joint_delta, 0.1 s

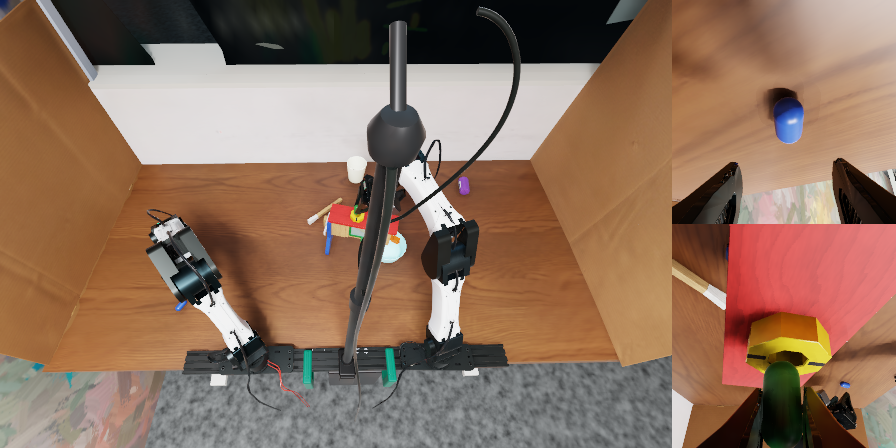R joints 19 116 118 -80 -29 110, 377 -42 220, 1 52 -86, -100 -2 -2, 17. L joints 36 111 73 -63 -27 67, 190 493 56, -42 26 -87, -54 -84 1, 41. Camera -184 42 995, 55 -2 -84, -2 -100 1

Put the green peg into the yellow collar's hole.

R499488456528501502486 L500500500500500500501
